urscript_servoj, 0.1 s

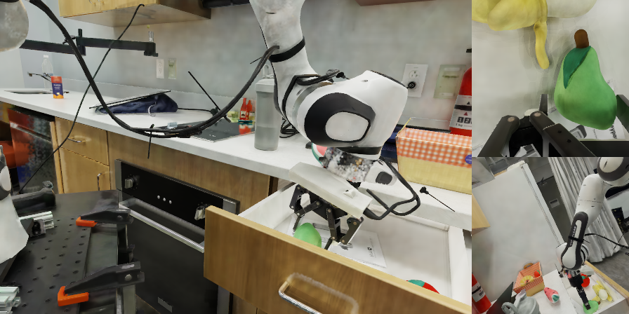R joints -30 44 22 -109 -6 142 -35, 579 -49 -116, -11 23 -97, -44 86 25, 71. Camera 216 -472 205, 37 89 -27, 93 -37 6
servoj([-0.5309, 0.7645, 0.3863, -1.9054, -0.1103, 2.4758, -0.6037])
rq_move(48)

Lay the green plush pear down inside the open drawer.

servoj([-0.6228, 0.5804, 0.4511, -1.9685, -0.0749, 2.3364, -0.6419])
